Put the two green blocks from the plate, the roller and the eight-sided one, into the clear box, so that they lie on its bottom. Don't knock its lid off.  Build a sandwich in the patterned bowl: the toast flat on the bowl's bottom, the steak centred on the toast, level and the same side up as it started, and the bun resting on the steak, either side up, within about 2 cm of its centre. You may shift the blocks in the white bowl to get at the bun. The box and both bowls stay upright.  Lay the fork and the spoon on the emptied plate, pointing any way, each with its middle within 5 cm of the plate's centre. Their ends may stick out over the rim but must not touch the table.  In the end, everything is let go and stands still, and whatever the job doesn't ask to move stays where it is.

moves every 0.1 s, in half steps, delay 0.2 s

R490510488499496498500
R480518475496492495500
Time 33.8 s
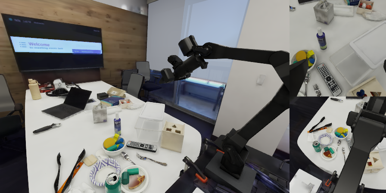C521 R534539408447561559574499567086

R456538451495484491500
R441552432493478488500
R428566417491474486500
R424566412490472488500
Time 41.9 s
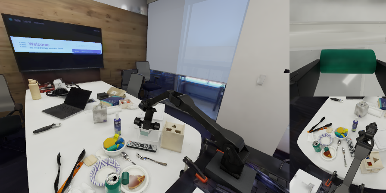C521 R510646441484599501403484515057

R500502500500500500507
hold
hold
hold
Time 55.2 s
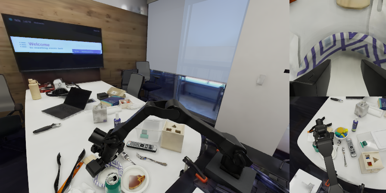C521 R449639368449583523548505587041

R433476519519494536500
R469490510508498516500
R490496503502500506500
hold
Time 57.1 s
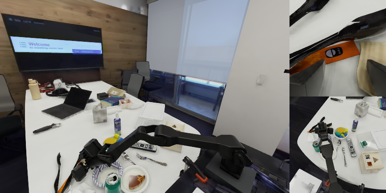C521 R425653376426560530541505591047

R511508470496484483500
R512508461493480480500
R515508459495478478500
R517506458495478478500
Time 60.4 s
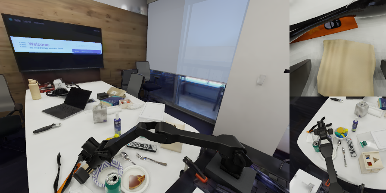C521 R430655372438575523534500594065

R502502499499500498494
R500502500500500500494
R503504500500500500494
R503502500499500498504
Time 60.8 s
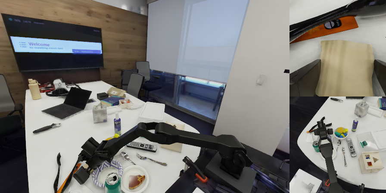C521 R430655372438575523534499594057

hold
hold
hold
hold
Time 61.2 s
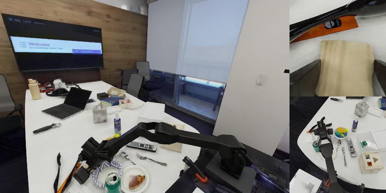C521 R431655372438575523534500594057

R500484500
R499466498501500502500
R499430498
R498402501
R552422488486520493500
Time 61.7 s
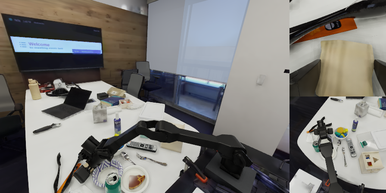C521 R431650372438575523534500594057

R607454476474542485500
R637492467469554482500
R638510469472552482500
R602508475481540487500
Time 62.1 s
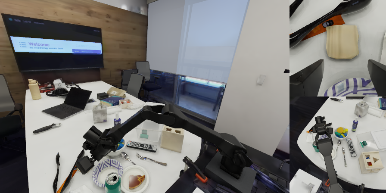C521 R448639368451583525555507583051

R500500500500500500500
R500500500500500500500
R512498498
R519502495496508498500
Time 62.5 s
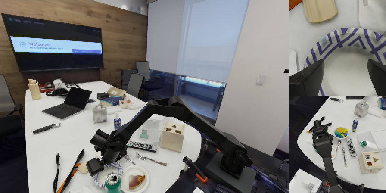C521 R456639366456586526564509577049

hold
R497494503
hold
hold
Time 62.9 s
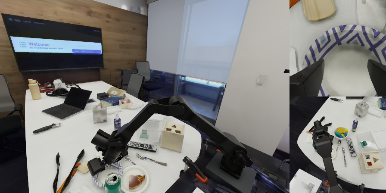C521 R460640365459588526568510573049

R498496501
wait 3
R480494504505492503500
R461490506511482507500
R425482516523466515528
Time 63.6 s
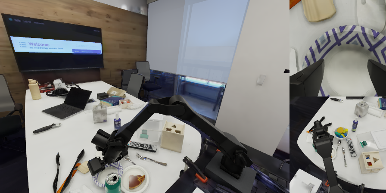C521 R458640366458587526567510574049

R400476523531454521528
R413480520528462518515
R439484514520474512500
R474496506509488505500
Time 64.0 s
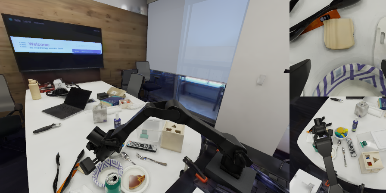C521 R442635370441576527543502590078

R491500502
hold
hold
hold
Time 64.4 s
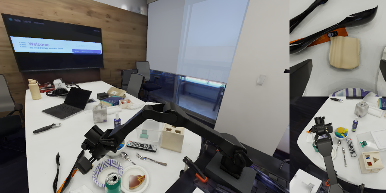C521 R438635370438574526539500592077

R488512505
R479522509
R469542516500496500500
R462558516
R470560514
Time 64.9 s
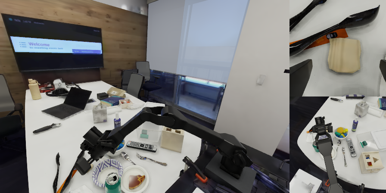C521 R435639372437573526539500592077

R482556507
R490542503
R494534502
R497522503
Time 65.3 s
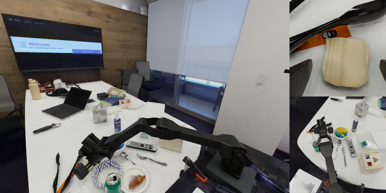C521 R431651374437574525537500593077

R497518500
R500510500500498500469
R500506500500498500469
R500502500500498500483
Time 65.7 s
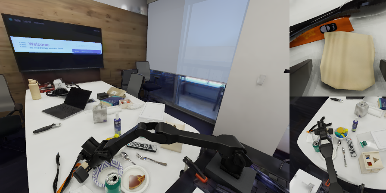C521 R430655374437574525537500593063

R500498500500500500492
R501500502502500499492
R501500502502500499492
R506490498
R509480495
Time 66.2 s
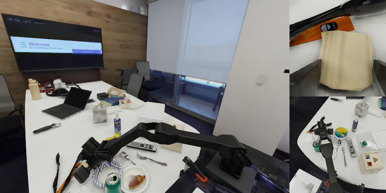C521 R430655374437574525536500593055

R519462492
R525446490499502498490
R541430484487514485490
R555418478477524470490
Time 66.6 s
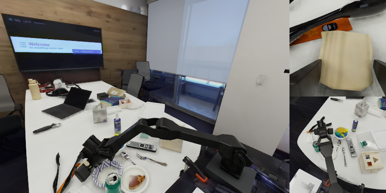C521 R434648372438574525536500593055

R582440471474532459490
R602472467475532458490
R608498470482528466490
R603504474488522473490
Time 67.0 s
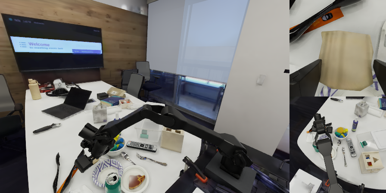C521 R448636367463590521554503584055

R572504484493514482490
R549502490495510488490
R522500495499504496490
R507500499
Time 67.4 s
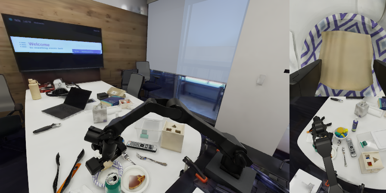C521 R464637363478596519564499577055

hold
hold
hold
R494514505499504514490
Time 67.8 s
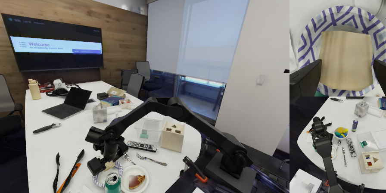C521 R464637363479596519565499576055

R488532510499506527490
R492546509499506524490
R497546505499504514490
R488532505501504510490
R484520508504504507490
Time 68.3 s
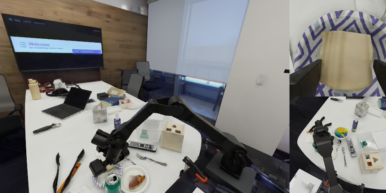C521 R463644364465592520566509574055

R479512509505506506490
R482508510505506506490
R489506506504504505490
R496502501
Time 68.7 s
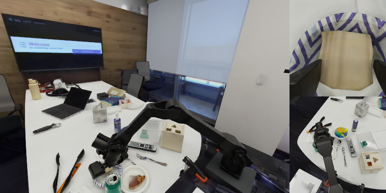C521 R460647366462589524569510572055

hold
hold
hold
R508500494497504497490
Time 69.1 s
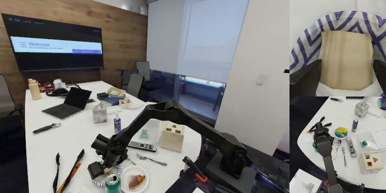C521 R459648366461589525569510572055

R515502487495508497490
R521508485495510497490
R521514488496510498490
R511514494
R500512497
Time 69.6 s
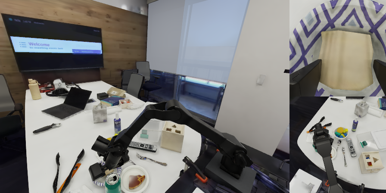C521 R463649364465591524573511567055

R497508500500500500514
R497504500500500500508
R500502500502500499505
R502500499502500499495
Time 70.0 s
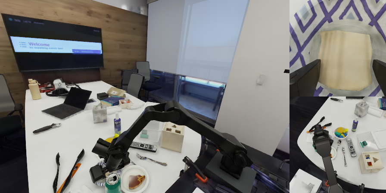C521 R463651363465591524574511566067

R500500500500500500505
hold
hold
hold
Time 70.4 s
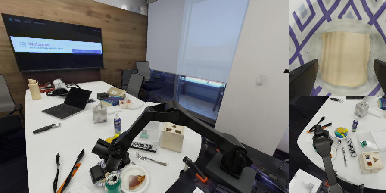C521 R463651363465591524574511566062

hold
R500480500
R500462500500496500500
R516430497501482492500
R532408494501468486500
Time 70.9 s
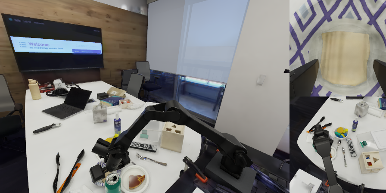C521 R463648363465591524574511567062

R562398490503450482500
R582400486502440480500
R611442483501426476511
R627482480499418477511
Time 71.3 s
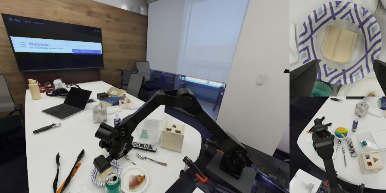C521 R473628362470594515550502587062

R622534481497422481505
R607560481496430485500
R572556487496452493500
R546540493497470497500
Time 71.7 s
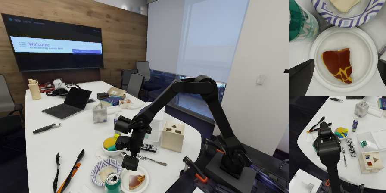C521 R497631359479598499500501600071

R517518496499488498500
R506506498
hold
hold
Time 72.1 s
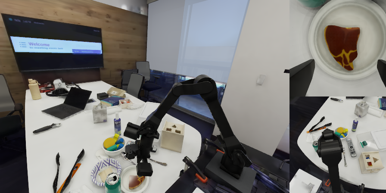C521 R503635358481598495486502599071

hold
R496520498500498500500
R493538498500496500500
R491560495
R489572496502496499500
